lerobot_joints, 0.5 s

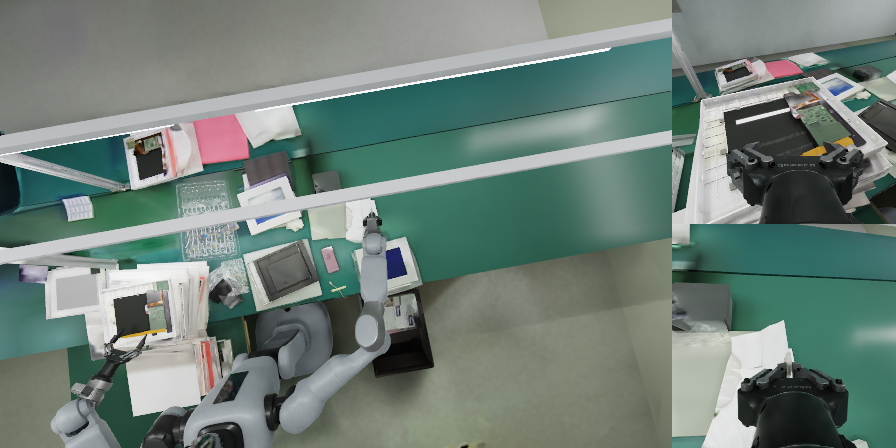R joints 33 34 -111 53 110 -26 -4, 644 -653 172, 54 -20 -82, -13 -98 16, 9. L joints 143 -52 -112 -121 -52 34 51, 302 466 353, 74 -30 -60, -38 -92 0, 102. Camera 506 -450 1454, 9 -1 -100, -18 -98 -1
{"right_j1.pos": 32.9, "right_j2.pos": 34.1, "right_j3.pos": -111.4, "right_j4.pos": 53.0, "right_j5.pos": 109.6, "right_j6.pos": -25.7, "right_j7.pos": -3.5, "right_grip.pos": 9, "left_j1.pos": 143.2, "left_j2.pos": -51.6, "left_j3.pos": -112.3, "left_j4.pos": -120.8, "left_j5.pos": -51.8, "left_j6.pos": 33.8, "left_j7.pos": 51.2, "left_grip.pos": 100}

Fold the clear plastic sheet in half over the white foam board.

{"right_j1.pos": 20.5, "right_j2.pos": 38.4, "right_j3.pos": -111.2, "right_j4.pos": 43.7, "right_j5.pos": 111.8, "right_j6.pos": -19.4, "right_j7.pos": -6.0, "right_grip.pos": 0, "left_j1.pos": 143.2, "left_j2.pos": -51.6, "left_j3.pos": -112.3, "left_j4.pos": -120.8, "left_j5.pos": -51.8, "left_j6.pos": 33.8, "left_j7.pos": 51.2, "left_grip.pos": 100}
